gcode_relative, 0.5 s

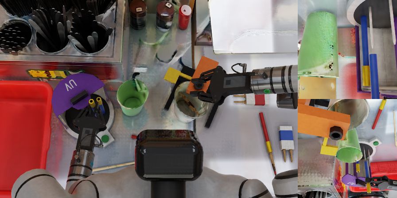R 270 -78 343, 12 84 -53, -99 14 0, 25. L 276 189 184, 98 -11 -18, 12 99 0, 11. Camera -62 38 1220, 33 0 -95, -1 -100 0

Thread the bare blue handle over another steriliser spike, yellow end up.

T1 G91 G1 X0.0 Y0.0 Z0.0 A0.0 B0.0 C0.0 S26.2
T2 G91 G1 X-0.3 Y-0.8 Z-3.4 A-0.1 B0.1 C0.1 S0.0
